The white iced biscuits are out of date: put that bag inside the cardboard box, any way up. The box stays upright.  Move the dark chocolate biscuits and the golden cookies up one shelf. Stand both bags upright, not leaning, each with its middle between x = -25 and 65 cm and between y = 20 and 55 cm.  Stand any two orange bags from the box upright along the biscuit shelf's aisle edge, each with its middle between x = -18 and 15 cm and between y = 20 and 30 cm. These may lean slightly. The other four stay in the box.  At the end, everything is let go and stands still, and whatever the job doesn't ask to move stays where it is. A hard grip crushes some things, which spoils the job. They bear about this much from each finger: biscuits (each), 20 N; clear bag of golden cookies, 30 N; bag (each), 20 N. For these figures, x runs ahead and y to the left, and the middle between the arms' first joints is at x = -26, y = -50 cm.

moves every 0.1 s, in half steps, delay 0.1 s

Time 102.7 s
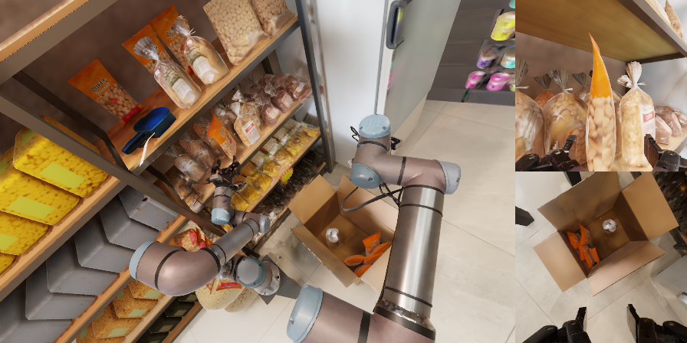C551 R550702356514599502485500599050 L395682411503498600600500497080

L699550535497536500500
L736562522497542500500
L764572501498546499500
L715558494500538500500
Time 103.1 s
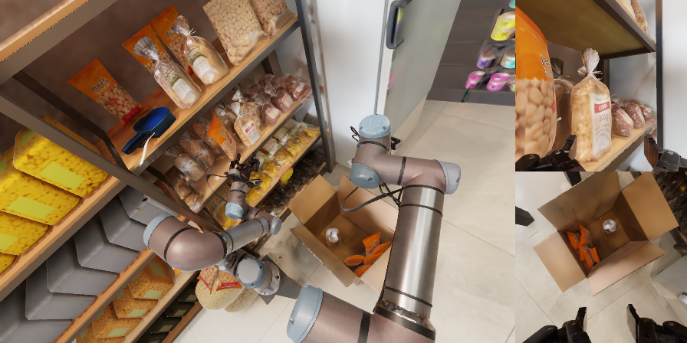C551 R550702356514599502485500599050 L420689416519499598598500481080

L742568475500542500500
L749572454500544500500
L695558459500534500500
L696558446500534500500
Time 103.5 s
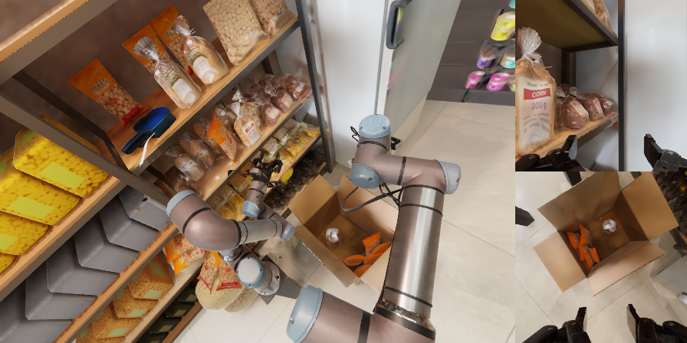C551 R550702356514599502485500599050 L449697414536499593593500464080

L673554442499532502500
L642544447499526502500
L600532459500518500500
L562518474500512500500
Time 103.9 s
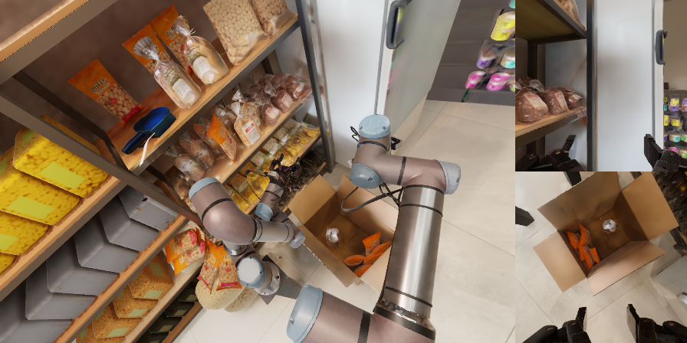C551 R550702356514599502485500599050 L470704408548500588588500452080

L531510485
L516504493
L507502498
hold
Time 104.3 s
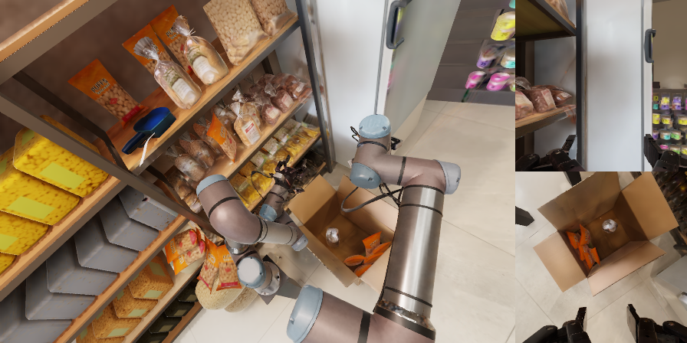C551 R550702356514599502485500599050 L476705406551500586586500449080

hold
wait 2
R502512504
R505546515
R512600529499500504500
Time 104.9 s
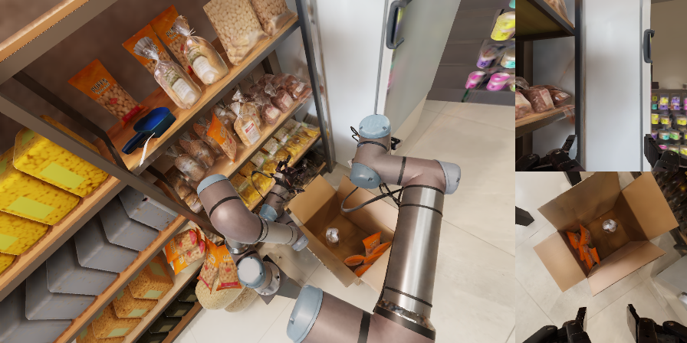C551 R550702356514599502485500599050 L476706406552500585585500448080

R518666544496498507500
R521736552495498512500
R518702541497498510500
R516750537497498513500
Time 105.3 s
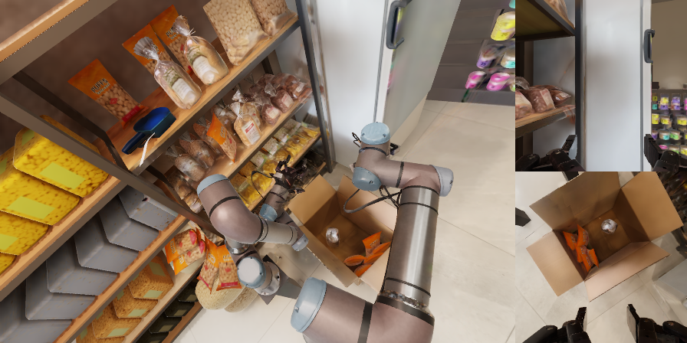C551 R551719361512599501485501599050 L476706406552500585585500448080

R509794526496498515500
R506744518497498513500
R496792502496498515500
R494720495497498513500
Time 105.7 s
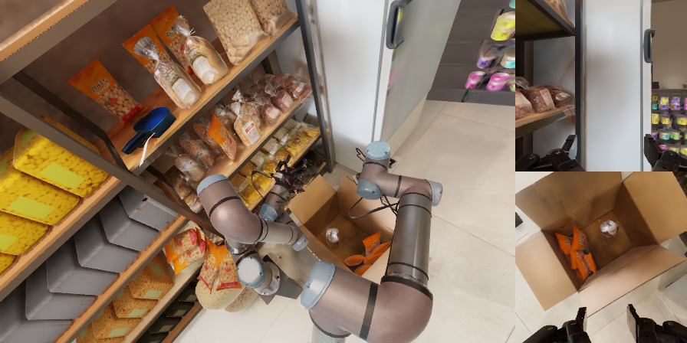C551 R553750365507600500484501599050 L476706406552500586586500448080

R484770476496498515500
R484706476498498512500
R471760454496498515500
R474700460498498512500
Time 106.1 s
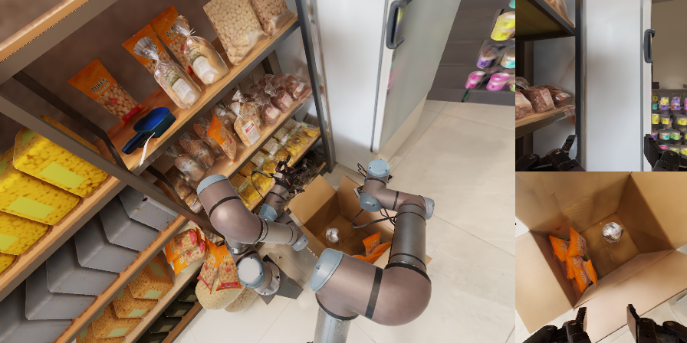C551 R551779363501600498483502598050 L476705406552500586586500448080

R458750432497498513500
R466690445498500512500
R449732415497500513500
R430756388497500516500
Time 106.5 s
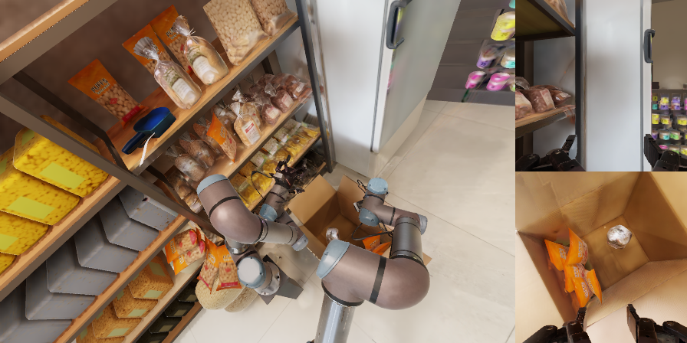C551 R547806357496600497482502598050 L476705406552500586586500448080

R441708403498500514500
R425718381497498516500
R416708368497498516500
R432660392498498512500
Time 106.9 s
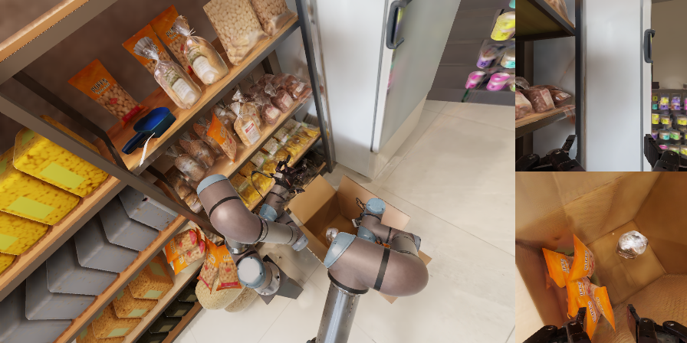C551 R539833345490599496482502598050 L476706406552500586586500448080

R425652384498500512500
R427634388498500512500
R432616395498500512500
R445590414499500510500
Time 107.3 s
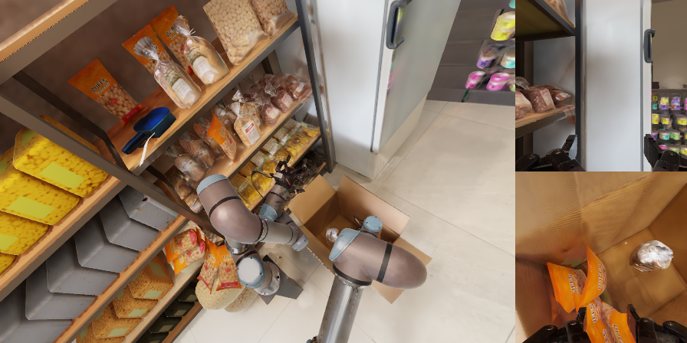C551 R530852331485599495481502598050 L476706406552500586586500448080

R461560441499500507500
R476534464
R487518481
R495510490
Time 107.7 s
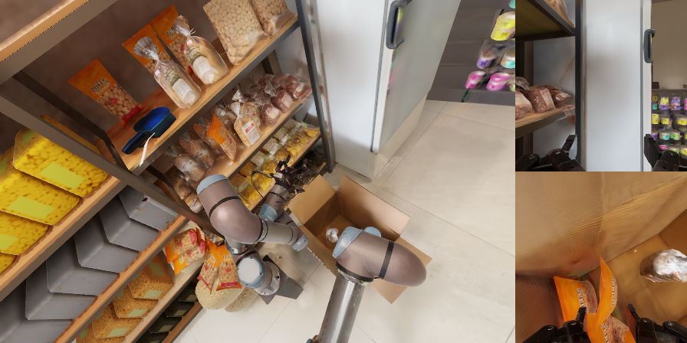C551 R525861323482598494481502598050 L476705406552500586586500448080

R498504496
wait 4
R499522502
R490574505
R479642506
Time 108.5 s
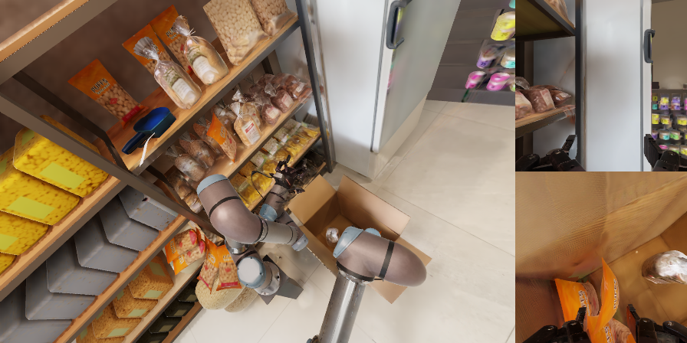C551 R524862322481598494481502598050 L476705406552500586586500448080

R466704500
R455730491
R455708485
R465650486
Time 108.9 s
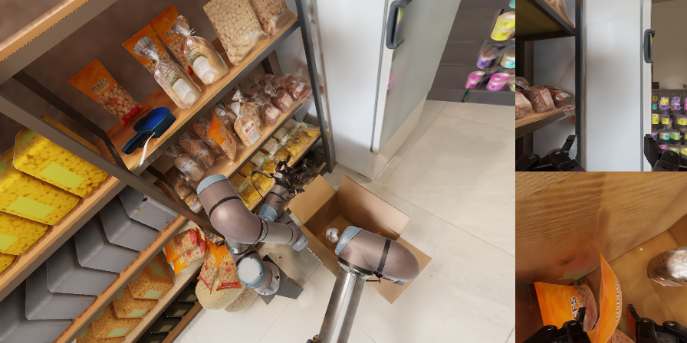C551 R521883322481598494481502598050 L476705406552500586586500448080

R475594489
R487550494
R493524496
R497508500
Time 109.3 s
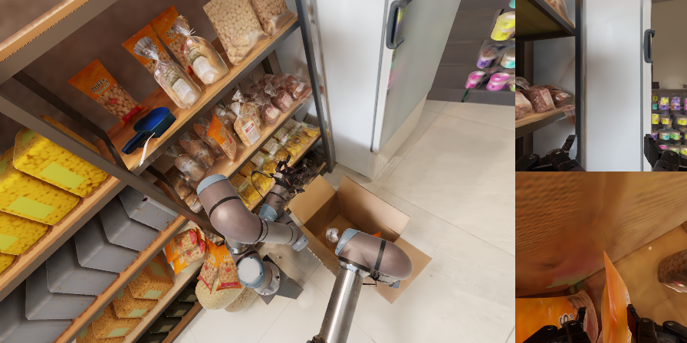C551 R518898320481598494481502598050 L476705406552500586586500448080

hold
R500492503
R503490503
R503490503
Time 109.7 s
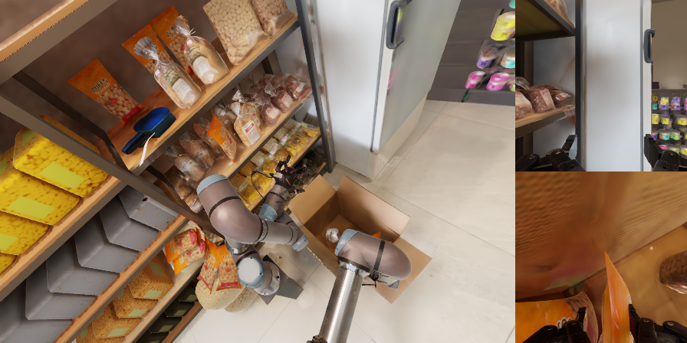C551 R517899320481598494481502598050 L476705406552500586586500448080

R503490503
R503492503
R502496501
hold
hold
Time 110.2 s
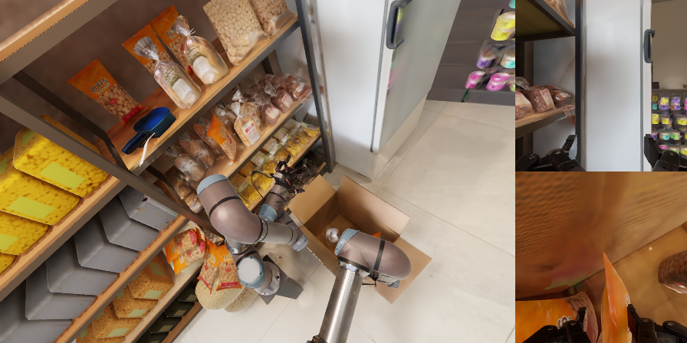C551 R517898320481598494481502598050 L476705406552500586586500448080

hold
hold
R501502498500500500469
R501502498500500500469
R501502498500500500469
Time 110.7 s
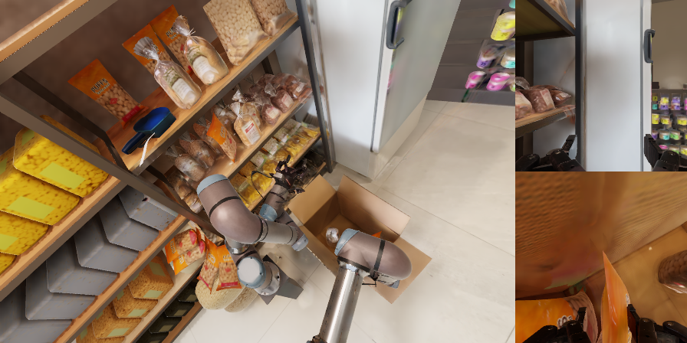C551 R518898320481598494481502598050 L476705406552500586586500448080

hold
R498502499500500500476
R498502499500500500491
R497502497
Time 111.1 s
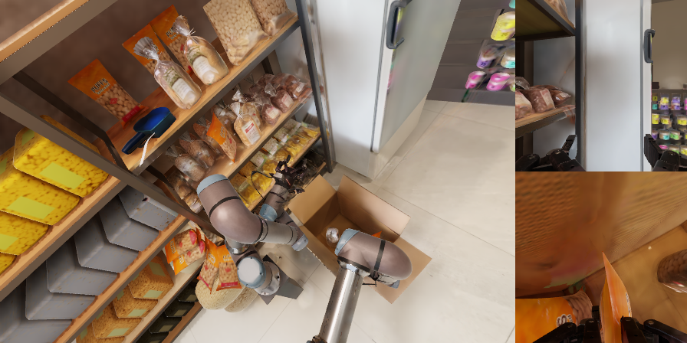C551 R518898321481598495481502598020 L476705406552500586586500448080

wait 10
R501500508496500499500
R499500528486500498500
R498496548476500498500
R499492554473500498500
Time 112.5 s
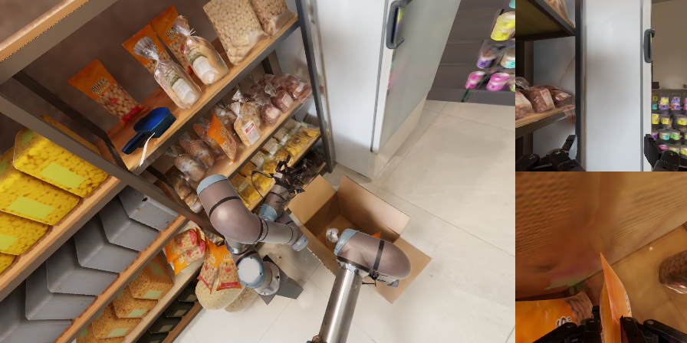C551 R517898321481598492481504598019 L476706406552500586586500448080

R498492543479500497500
R499492528486500498500
R500494518491500498500
R501496511
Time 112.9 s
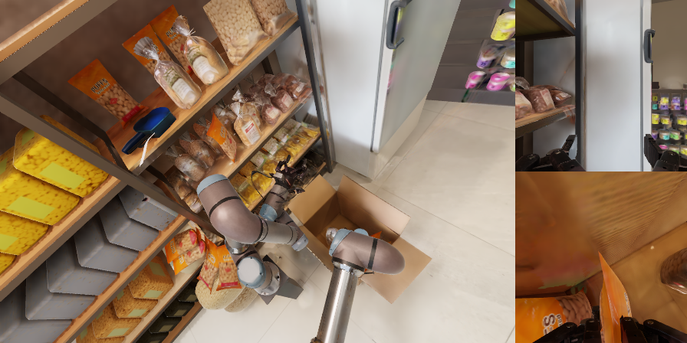C551 R517898326482597483481513597019 L476706406552500586586500448080

R504496508
R505496507
R503496505
R503496505
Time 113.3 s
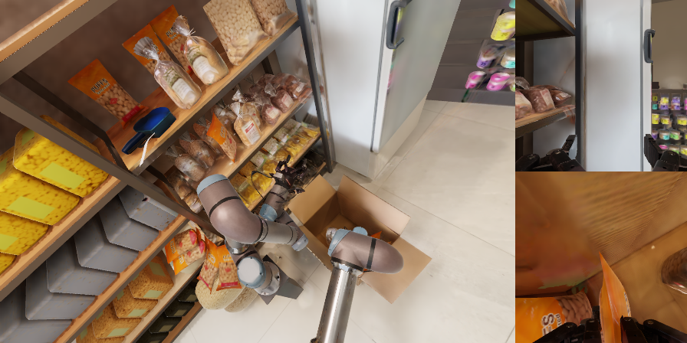C551 R517898327483597481481515597019 L476706406552500586586500448080

R502498504
hold
hold
R502486504
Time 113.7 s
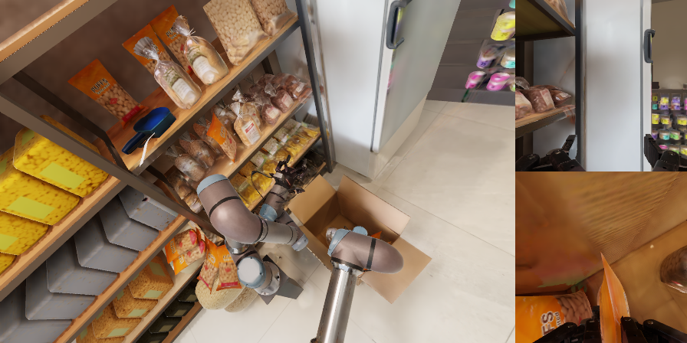C551 R517897327483597482481515597019 L476706406552500586586500448080

R505448512
R512388523
R517322530
R518258528
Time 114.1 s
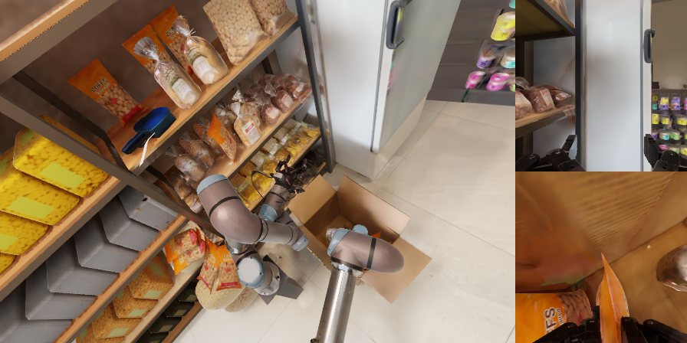C551 R518891329483597482481515597019 L476706406552500586586500448080

R514296520
R509264508
R502240491
R499290489
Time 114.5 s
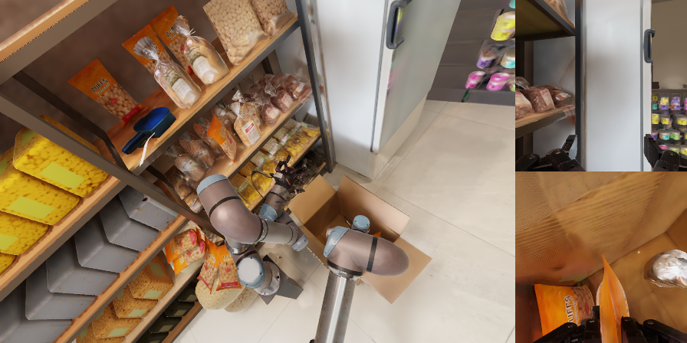C551 R520865333483597482481515597019 L476706406552500586586500448080

R492270472
R485270456
R480270443
R477290438
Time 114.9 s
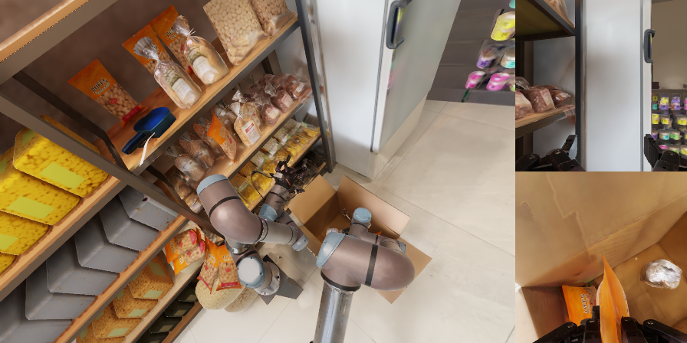C551 R519836330483597482481515597019 L476706406552500586586500448080

R479338445
R485394459
R491438474
R495470485
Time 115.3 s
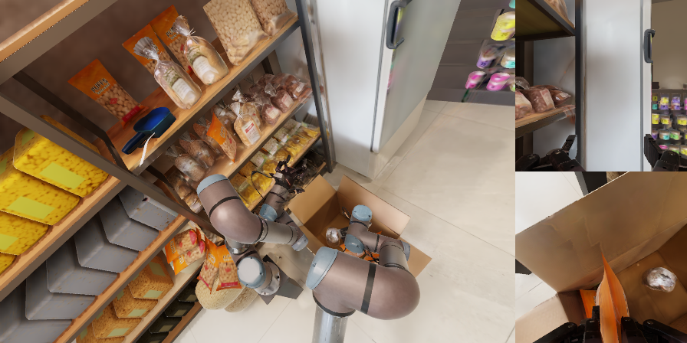C551 R517815324483597482481515597019 L476706406552500586586500448080

R498486490
R500494494
R500498494
hold
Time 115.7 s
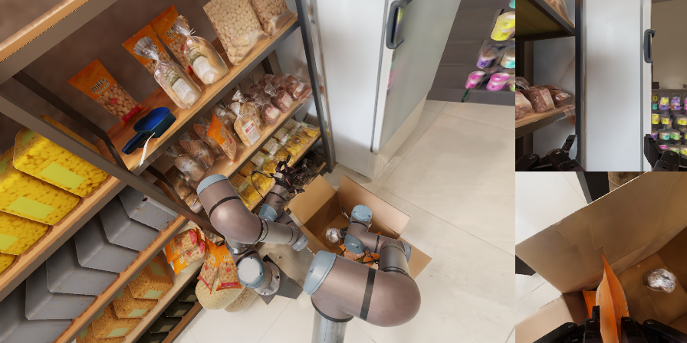C551 R516812323483597482481515597019 L476706406552500586586500448080

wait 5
R504496508
R516480527500498500500
R536456554
R558422583502494501500
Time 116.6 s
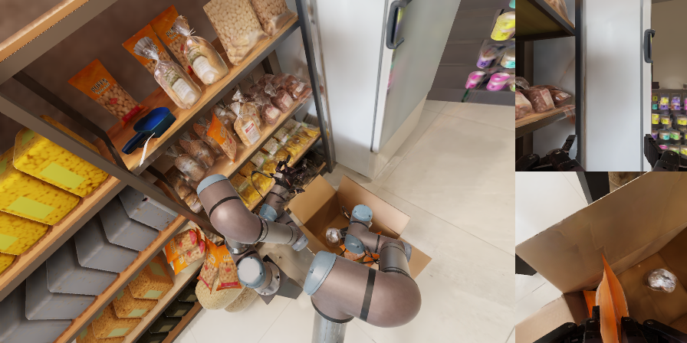C551 R517811324483597482481515597019 L476706406552500586586500448080

R578386609502494501500
R594346627502492501500
R605308636502490501500
R581340606503492500500
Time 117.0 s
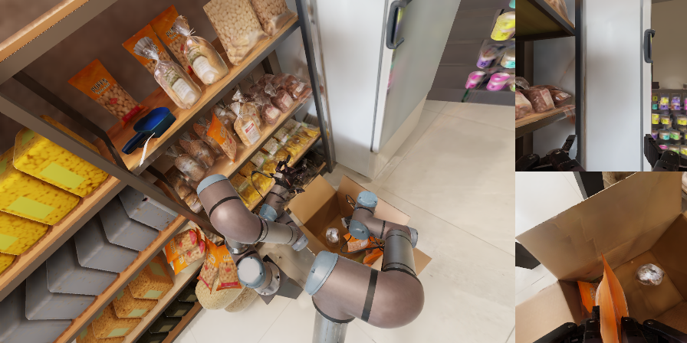C551 R525800335483597481478515597019 L476706406552500586586500448080

R583318600503492500500
R581296590503492500500
R582268583503490500500
R563310562502492501500
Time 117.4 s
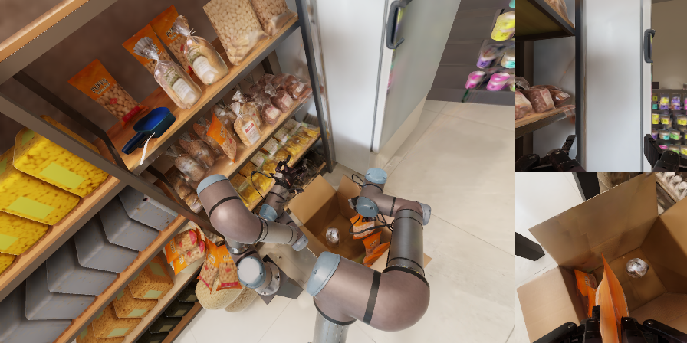C551 R536778348483597482475514596019 L476706406552500586586500448080

R559302548502492501500
R551304536502492501500
R546306526500494500500
R538322517501494498500
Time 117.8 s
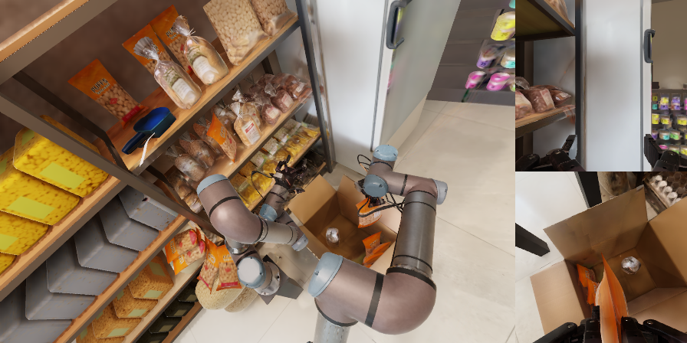C551 R543754355483597482471513595019 L476706406552500586586500448080

R528360508
R516406503
R510442501
R504468501
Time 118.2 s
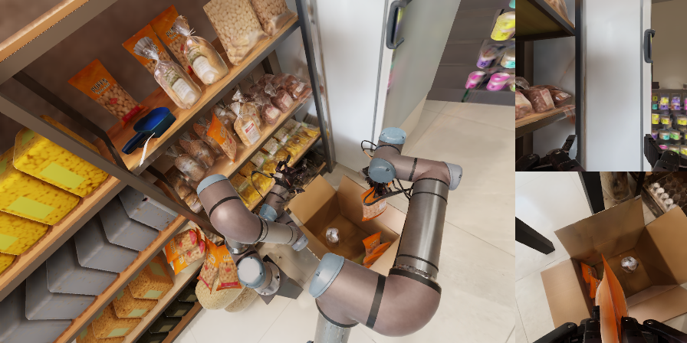C551 R547737357484597481470513594019 L476706406552500586586500448080

R503484500
R500490500
R500494500
R500496500
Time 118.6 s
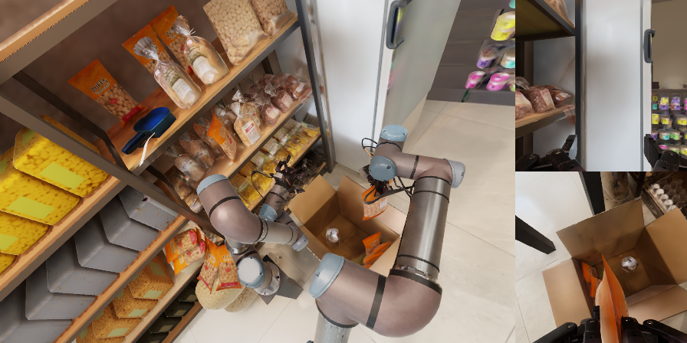C551 R548734357484597481469513594019 L476706406552500586586500448080

hold
hold
L511506493498502499500
L540524481497510497500
L585554459497522495500
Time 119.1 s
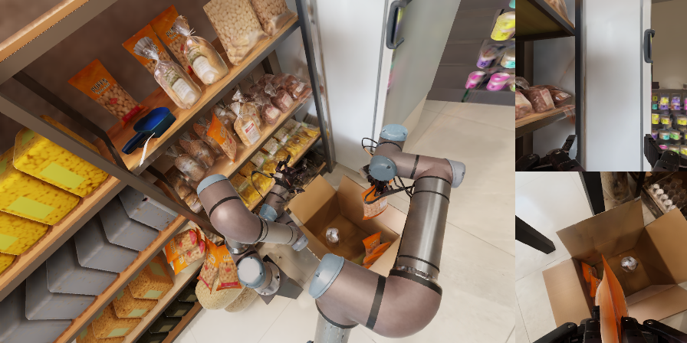C551 R548733357484597482469513594019 L476706405552500585585500448080

L629588429494534492500
L670622393492548491500
L691652355489558488500
L653626375491548489500
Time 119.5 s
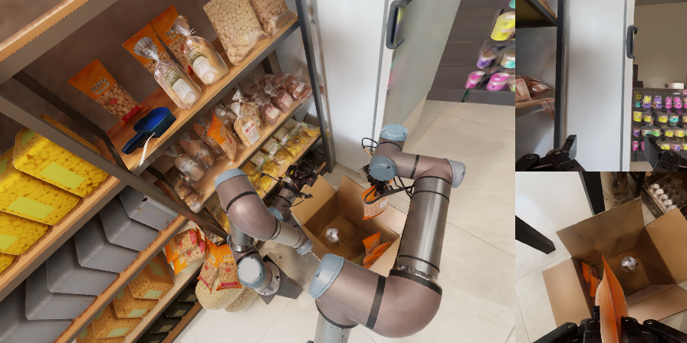C551 R548733357484597482469513594019 L490715398562500578578497438080

L649640349488554490500
L635650326488558490500
L603620357491546492500
L593632335488550492500
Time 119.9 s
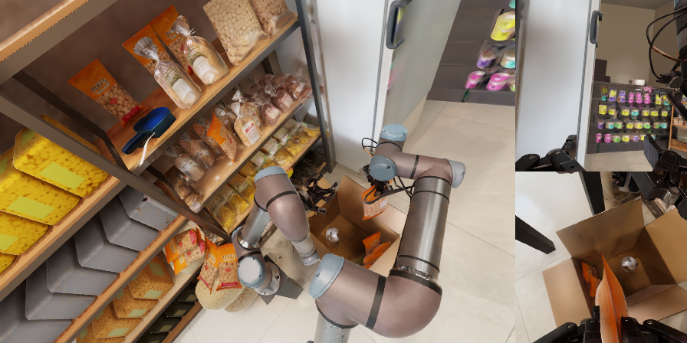C551 R548733357484597482469513594019 L509732381578500562562490422080

L574632327488552492500
L561632321487552494500
L543620332488548495500
L526594367491538495500
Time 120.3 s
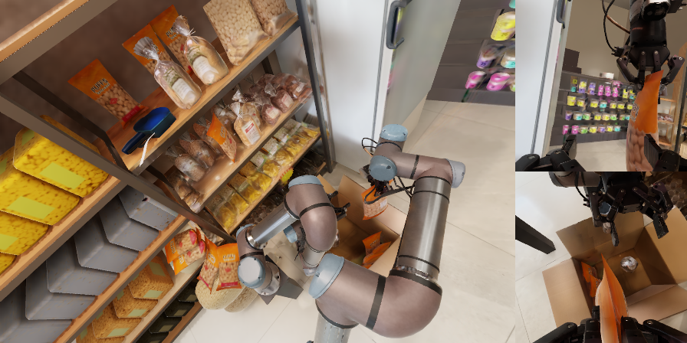C551 R548734357484597482469513594019 L519748361590500544544485411080

L514562409494526498500
L506536447497516497500
L502520473498508499500
L502510486
